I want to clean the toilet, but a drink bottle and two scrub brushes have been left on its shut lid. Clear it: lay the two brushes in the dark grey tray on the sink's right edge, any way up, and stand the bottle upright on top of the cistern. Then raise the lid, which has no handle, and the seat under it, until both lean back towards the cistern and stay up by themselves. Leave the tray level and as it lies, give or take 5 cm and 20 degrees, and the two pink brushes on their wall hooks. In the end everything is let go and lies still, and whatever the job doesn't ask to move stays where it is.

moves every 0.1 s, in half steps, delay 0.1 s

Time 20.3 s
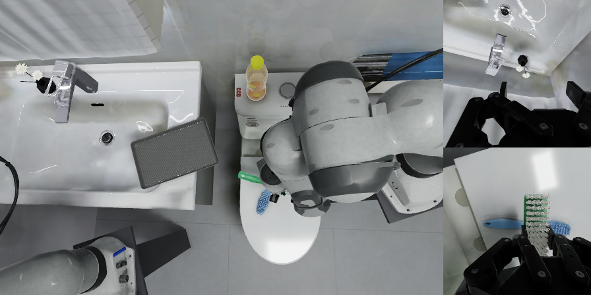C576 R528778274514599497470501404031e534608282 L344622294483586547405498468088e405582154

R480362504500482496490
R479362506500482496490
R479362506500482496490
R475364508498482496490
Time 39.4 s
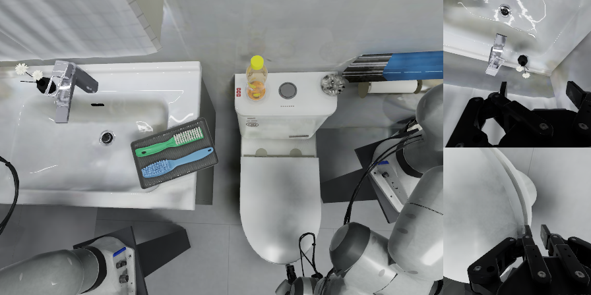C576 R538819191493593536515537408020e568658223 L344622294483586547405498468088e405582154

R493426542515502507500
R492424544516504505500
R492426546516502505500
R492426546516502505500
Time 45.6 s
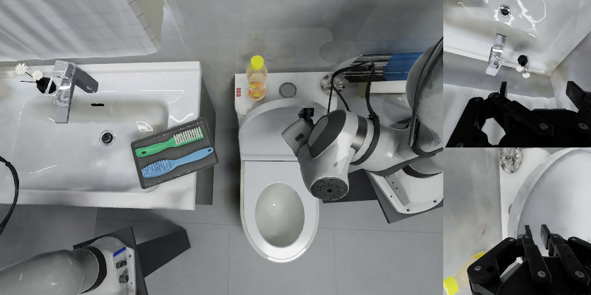C576 R540706321502574567499567426021e596555291 L344622294483586547405498468088e405582154

R501464434
R505470408
R504526398498498500500
R502574406496498500500
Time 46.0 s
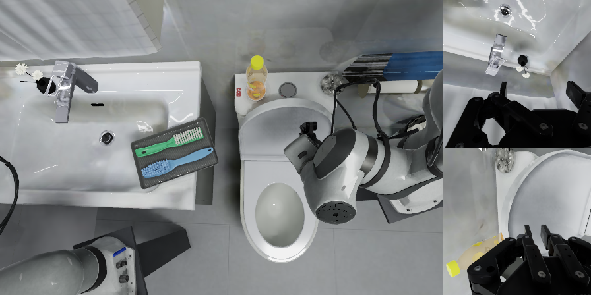C576 R540701307501574567499567426021e599555290 L344622294483586547405498468088e405582154

R500614420494498498500
R494612419494498500500
R495602415494498500500
R499600414494498500500
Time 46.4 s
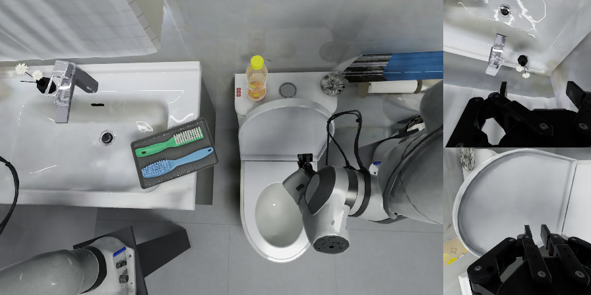C576 R540722290499577564501564423021e580563267 L344622294483586547405498468088e405582154

R495598407494496500500e432574418
R496598405494496500500e440578429
R495594407492498499500
R493594407492496499500
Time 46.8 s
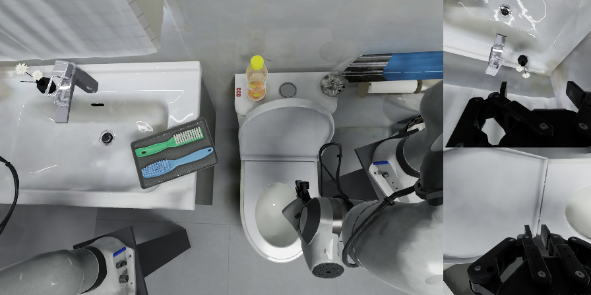C576 R540742271498579561504561421021e567578249 L344622294483586547405498468088e405582154

R496592401492496499500
R496592399492496499500
R492590401492496499500
R492590401492496499500
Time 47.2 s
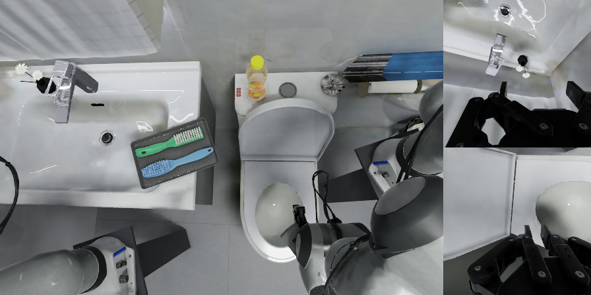C576 R540761251496583556507556417021e562595237 L344622294483586547405498468088e405582154

R494588399492496499500
R492588397492496499500
R492586401494496500500
R492588399494496500500
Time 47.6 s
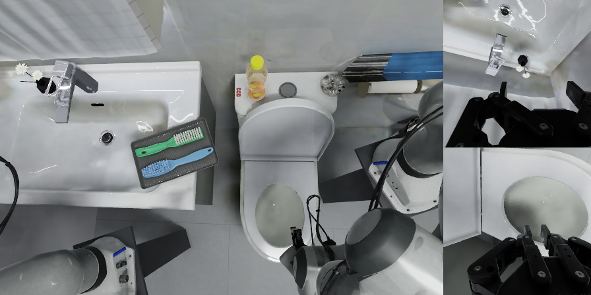C576 R539779230495586551510551415021e560613229 L344622294483586547405498468088e405582154

R492588397494496500500
R490586397494496500500
R490586397496496500500
R490586397496496500500
